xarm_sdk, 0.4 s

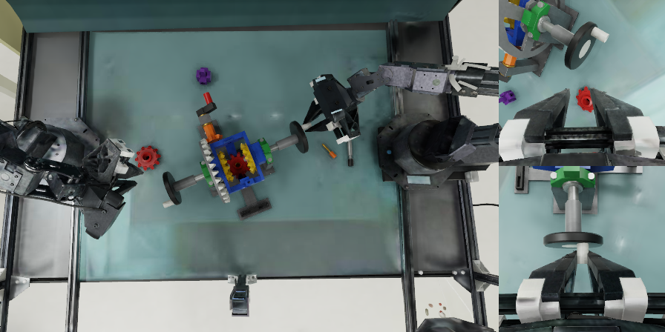R 47 -166 122, -22 56 -80, 93 37 0, 12. L -77 224 163, 10 -45 -89, -74 57 -37, 26. Camera -161 -10 797, 16 -2 -99, -2 -100 2
right.set_servo_cartesian([47.3, -166.3, 121.9, 179.7, -36.9, 112.2])
right.set_gripper_position(170)
left.set_servo_cartesian([-77.4, 224.2, 162.6, -157.3, -16.0, -134.2])
left.set_gripper_position(359)

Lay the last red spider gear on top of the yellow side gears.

right.set_servo_cartesian([47.5, -166.6, 121.7, 179.7, -36.9, 112.2])
right.set_gripper_position(141)
left.set_servo_cartesian([-71.6, 224.5, 164.3, -161.3, -19.8, -123.6])
left.set_gripper_position(379)
